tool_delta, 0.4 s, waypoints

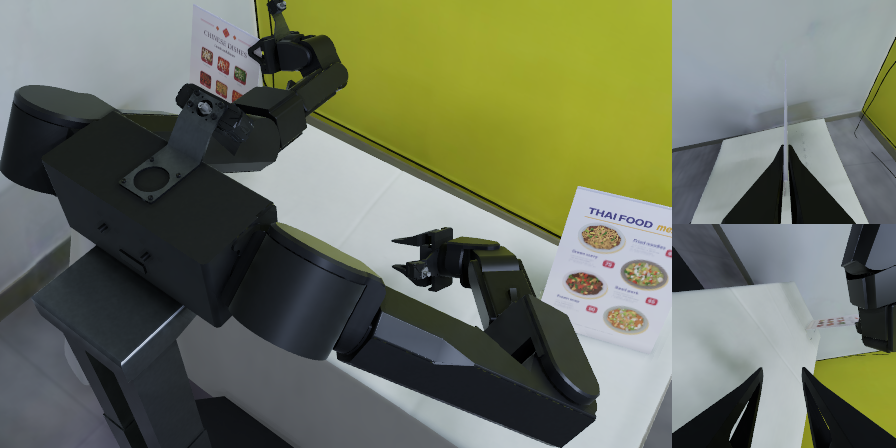R 111 1007 812, -80 39 45, -2 -78 63, 43. L -171 899 1261, -76 37 53, 64 25 73, 4. Camera 1153, 0 75 66, 100 0 0

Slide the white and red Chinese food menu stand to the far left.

R500500500500500500501 L499499503501500501496
